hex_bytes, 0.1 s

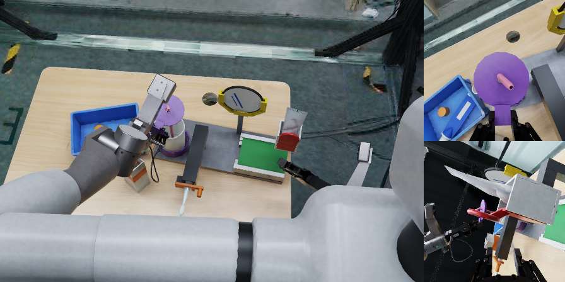R 173 944 468, -80 8 60, 26 94 22, 31. L -135 926 558, 15 76 63, 89 18 -42, 22. Camera 1115, 0 87 49, 100 0 0

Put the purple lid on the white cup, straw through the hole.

8008008008008008008C17A382286676D75B7B1FFF
